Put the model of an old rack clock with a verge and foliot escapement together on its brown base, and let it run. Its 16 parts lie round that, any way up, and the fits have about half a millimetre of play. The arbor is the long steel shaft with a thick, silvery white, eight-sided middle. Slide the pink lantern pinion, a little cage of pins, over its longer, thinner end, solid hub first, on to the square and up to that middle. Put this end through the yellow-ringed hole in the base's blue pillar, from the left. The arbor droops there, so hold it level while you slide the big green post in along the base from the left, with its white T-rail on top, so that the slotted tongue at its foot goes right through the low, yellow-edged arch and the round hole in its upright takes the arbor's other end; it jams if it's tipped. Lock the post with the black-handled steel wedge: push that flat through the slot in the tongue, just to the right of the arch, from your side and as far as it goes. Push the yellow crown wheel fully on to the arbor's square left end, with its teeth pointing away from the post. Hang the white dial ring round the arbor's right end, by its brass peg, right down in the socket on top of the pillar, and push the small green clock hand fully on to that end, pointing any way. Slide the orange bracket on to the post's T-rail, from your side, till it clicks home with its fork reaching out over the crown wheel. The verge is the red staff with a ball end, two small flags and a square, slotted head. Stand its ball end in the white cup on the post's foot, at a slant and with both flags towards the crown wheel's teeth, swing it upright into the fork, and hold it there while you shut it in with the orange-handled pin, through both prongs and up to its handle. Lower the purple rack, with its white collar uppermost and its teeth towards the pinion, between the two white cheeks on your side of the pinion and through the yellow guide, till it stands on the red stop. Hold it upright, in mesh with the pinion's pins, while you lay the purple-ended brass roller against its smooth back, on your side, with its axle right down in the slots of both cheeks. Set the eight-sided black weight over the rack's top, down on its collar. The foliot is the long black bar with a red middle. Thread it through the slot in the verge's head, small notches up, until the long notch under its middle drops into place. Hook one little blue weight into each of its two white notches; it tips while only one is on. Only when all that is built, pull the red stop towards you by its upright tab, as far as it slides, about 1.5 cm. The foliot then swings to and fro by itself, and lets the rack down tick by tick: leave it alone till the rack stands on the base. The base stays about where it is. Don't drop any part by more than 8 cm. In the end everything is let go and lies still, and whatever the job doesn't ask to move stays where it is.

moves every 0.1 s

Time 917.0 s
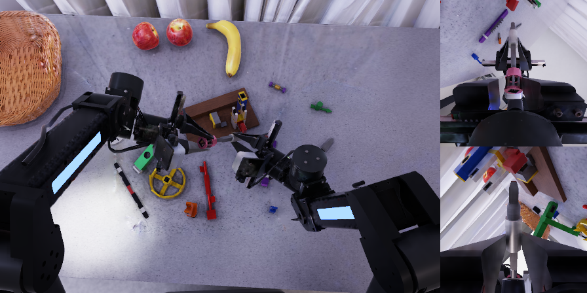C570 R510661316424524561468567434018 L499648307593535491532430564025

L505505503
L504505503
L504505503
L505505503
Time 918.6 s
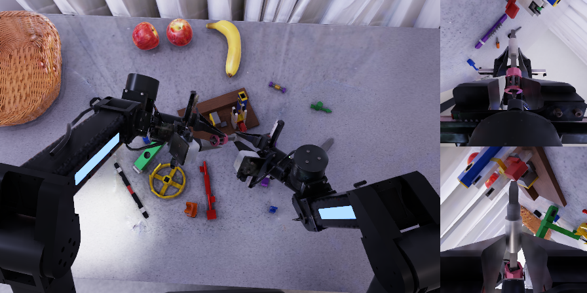C570 R512662316426525563467567434018 L505653310594532491530432566025

R495497497 L507509504
R494496497501497501490 L508510505502501502490
R493496496501496502490 L509511505503501502490
R491495495501495502490 L509512503503501502490
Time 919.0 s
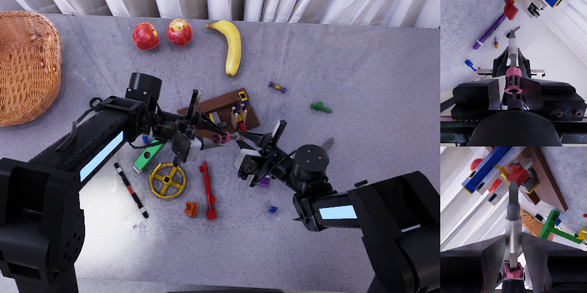C570 R514662317429526565465567434018 L506654312595531490529431567025

R490494494501494502490 L500500500500500500490
R488494493501494502490 L500500500
R488493493502494502490
R490494494502495502490 L502501501
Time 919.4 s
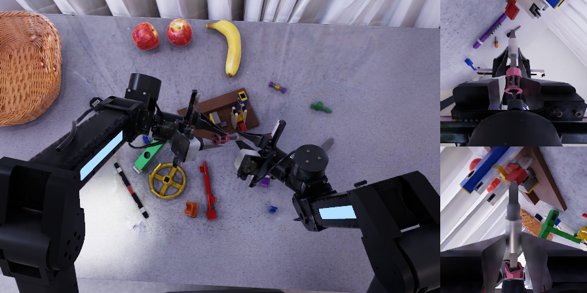C570 R513662317428526564466567434018 L506654311595530490528433568025

R491494495502495502490 L503501501
R491494495502495502490 L503502501
R491494495502495502490 L503502501
R491494495502495502490 L503502501
R491494495502495502490 L504504502503501501490
R491494495502495502490 L506506503503501502490
R491495494502495502490 L507508503503501502490
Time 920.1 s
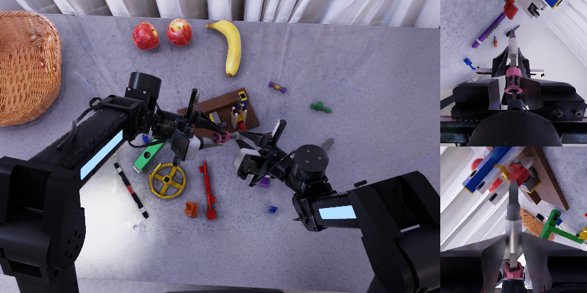C570 R513662317429526565465567435018 L506654312595529490528432568025

R490495493501494502490 L509511504504502503490
R490495493501493502490 L508511503504502504490
R488495492501492502490 L509512503504502504490
R486494491502492502490 L509513503505501504490
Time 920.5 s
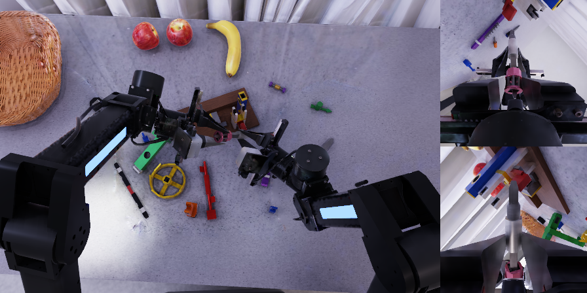C570 R515663318430527566464567435018 L507654313595529488529432568025

R486493490502492502490 L509514503504501504490
R485492490503491503490 L510515503505502505490
R484491490503490503490 L511516504505502506490
R482490490503489503490 L510515503505501506490
